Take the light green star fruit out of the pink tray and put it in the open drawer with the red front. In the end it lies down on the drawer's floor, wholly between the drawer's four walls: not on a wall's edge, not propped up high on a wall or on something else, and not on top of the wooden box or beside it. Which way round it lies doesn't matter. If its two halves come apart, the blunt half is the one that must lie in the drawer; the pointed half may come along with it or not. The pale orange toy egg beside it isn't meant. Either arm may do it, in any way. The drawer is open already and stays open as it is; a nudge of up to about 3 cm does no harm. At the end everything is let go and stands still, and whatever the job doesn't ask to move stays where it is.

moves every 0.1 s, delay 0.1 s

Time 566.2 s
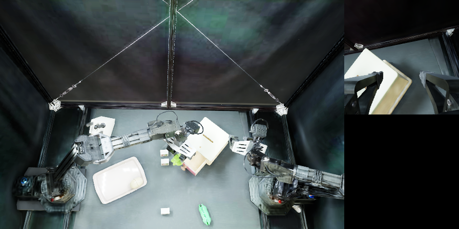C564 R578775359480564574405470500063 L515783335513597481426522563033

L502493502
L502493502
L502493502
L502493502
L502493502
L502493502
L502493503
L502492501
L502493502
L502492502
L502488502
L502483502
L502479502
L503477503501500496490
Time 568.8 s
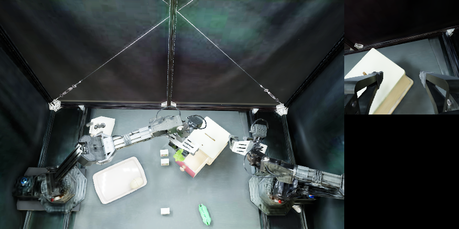C564 R578775359480564574405470500063 L518773338514598486425520563033

L509481506503499493490
L509481505502500493490
L508481504502500493490
L508482504502500493490
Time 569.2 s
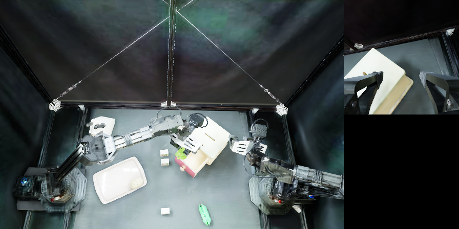C564 R578775359480564574405470500063 L519773339516598487425520563033

L508482504502500493490
L508480504502500493490
L507481504502500493490
L507481505502500493490
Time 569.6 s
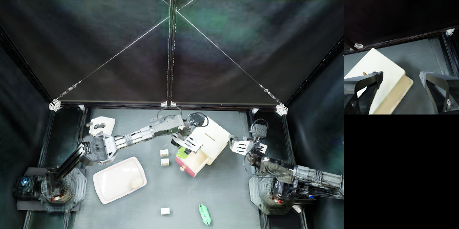C564 R578775359480564574405470500063 L520773340517598489425520563033

L508481505502500493490
L507481505502500493490
L507481505503500493490
L507480504503500493490
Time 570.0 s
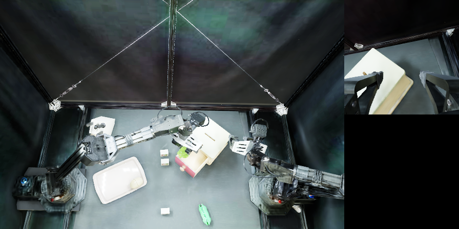C564 R578775359480564574405470500063 L521773341518598490425520563033

L506480504502500494490
L506480502501500494490
L505481502501500494490
L504480501501500494490
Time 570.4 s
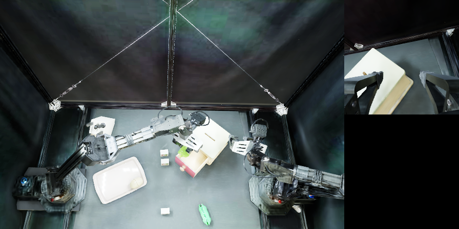C564 R578775359480564574405470500063 L522773342519598491425520563033

L504480501501500494490
L504481500501501494490
L504481502501500494490
L504481500501500494490
L503481501501500495490
L503480501501501495490
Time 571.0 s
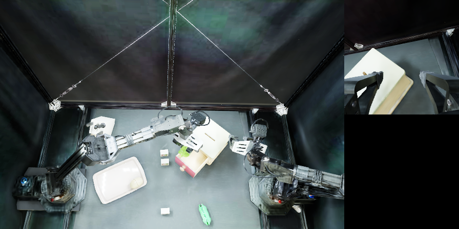C564 R578775359480564574405470500063 L522773342519598491425521563033

L503481501501501495490
L503481501501501494490
L504480501501500494490
L503480501501500494490
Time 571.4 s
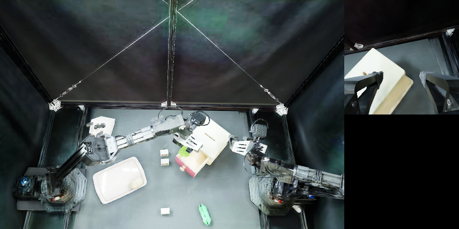C564 R578775359480564574405470500063 L522773342519598491425520563033

L503480501501501495490
L503481501501501495490
L502481501500500495490
L504481501501500494490
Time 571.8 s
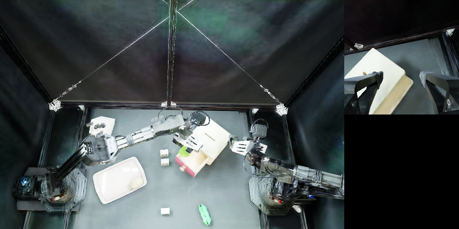C564 R578775359480564574405470500063 L522773342519598491425520563033

L503481501501501494490
L503481501501501494490
L502480501501500495490
L502479500501501495490
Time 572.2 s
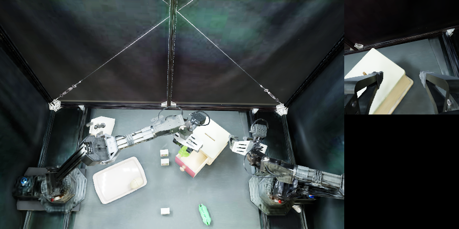C564 R578775359480564574405470500063 L522773342519598491425520563033

L502480500500501495490
L504480501501500494490
L504479501501501494490
L504480501501501494490
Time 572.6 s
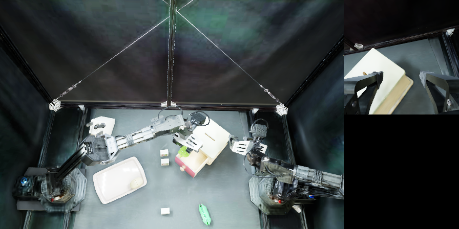C564 R578775359480564574405470500063 L522773342518598491425520563033

L504481501500500494490
L504483500500501494490
L505484501500501494490
L504485500500501494490
L503487501500501495490
L503487501500501495490
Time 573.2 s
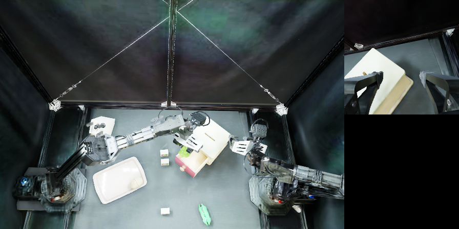C564 R578775359480564574405470500063 L523774342519598491425521562033

L503487502500501494490
L504487501500501494490
L504485502501501494490
L503484502501501494490
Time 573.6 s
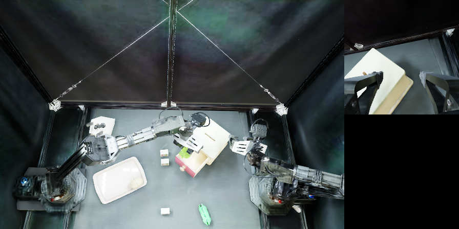C564 R578775359480564574405470500063 L523775341520598490425522562033

L503484502500501494490
L503483502500501494490
L503482502500501494490
L503484502500501495490
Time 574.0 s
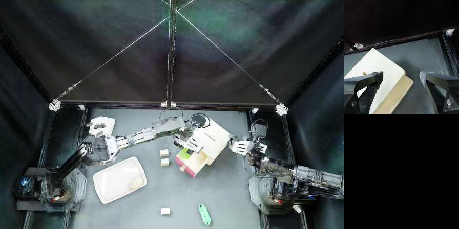C564 R578775359480564574405470500063 L523777341520597489425522562033

L503485503501501495490
L503486502501501494490
L503486502500501494490
L504484502500501494490
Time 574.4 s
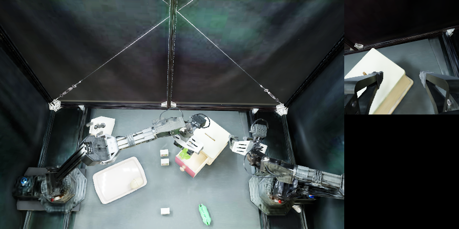C564 R578775359480564574405470500063 L524779341520597489425523562033

L504482503501501494490
L504483503501501494490
L504483503500501494490
L503485502500501494490
